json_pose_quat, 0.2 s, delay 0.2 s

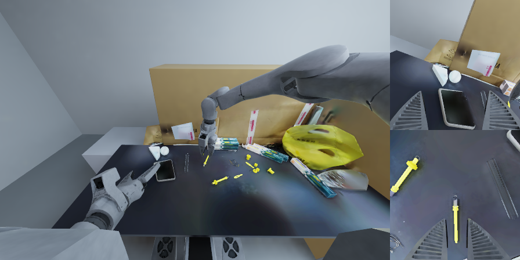R 383 -49 59, 0 0 -100, 41 91 0, 38. L 208 245 152, 92 -4 -39, 11 -93 34, 119. Base. Camera -116 23 578, 83 0 -55, 0 -100 1
{"right": {"position": [0.383, -0.049, 0.059], "rotation": [0.001, -0.212, -0.977, 0.001], "gripper": 0.038}, "left": {"position": [0.208, 0.245, 0.152], "rotation": [0.115, 0.820, 0.142, 0.542], "gripper": 0.119}, "base": [0.000, 0.000, 0.000]}

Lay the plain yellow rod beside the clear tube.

{"right": {"position": [0.364, -0.045, 0.060], "rotation": [0.005, -0.203, -0.979, 0.000], "gripper": 0.041}}
